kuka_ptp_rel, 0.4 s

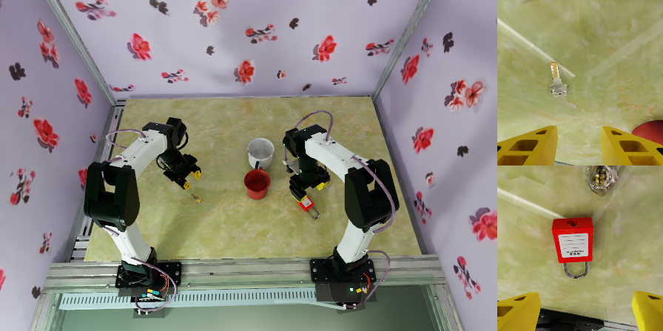R joints 25 101 75 -80 5 -6, 235 -218 86, -23 -20 -95, 52 -85 5, 65. L joints -15 103 76 -68 19 -60, 287 180 83, -14 -30 -94, 74 -66 9, 30. Camera -162 -8 947, 51 -1 -86, -2 -100 0

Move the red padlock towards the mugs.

R: PTP_REL {A1 0.16, A2 0.04, A3 0.08, A4 -0.14, A5 0.08, A6 -0.01}
R: GRIP(65.0)
L: PTP_REL {A1 0.00, A2 0.01, A3 -0.08, A4 0.16, A5 0.27, A6 -0.02}
L: GRIP(30.2)
